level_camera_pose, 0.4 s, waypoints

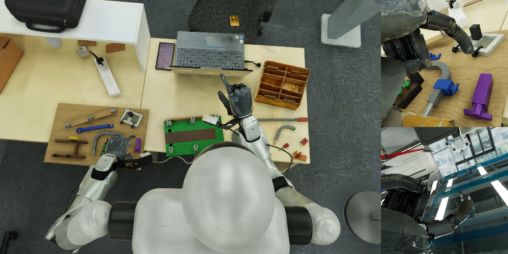R 110 975 494, -49 16 86, -4 -99 16, 92, tips 22 85 135, 19 185 133, 2 107 74, -19 110 78, -39 109 74. L -256 1261 338, 13 99 11, 6 10 -99, 75, tips 55 -92 124, 67 -177 125, 28 -105 67, 7 -114 72, -12 -119 68. Camera 1323, 0 94 33, 100 0 0
R528744373451516586496401516092t500500500i500500500m500500500r500500500l500500500 L436815334513599511506510401075t500500500i500500500m500500500r500500500l500500500

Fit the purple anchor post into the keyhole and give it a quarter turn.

L438820335507600500499500400074
